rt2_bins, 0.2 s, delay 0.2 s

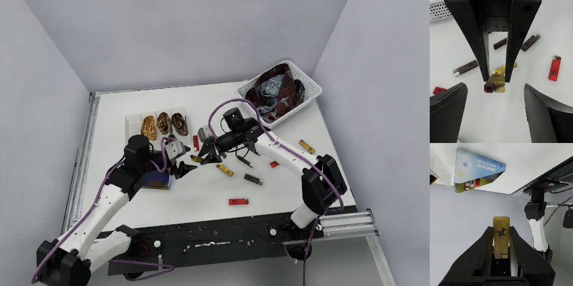R 249 24 196, -21 91 -35, -96 -25 -8, 23. L 237 57 235, 28 -92 -26, -96 -27 -7, 66. Camera -128 -1 987, 48 -3 -87, -9 -100 -2

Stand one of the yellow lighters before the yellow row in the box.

0 128 128 128 128 128 128 223 128 128 128 128 128 129 184
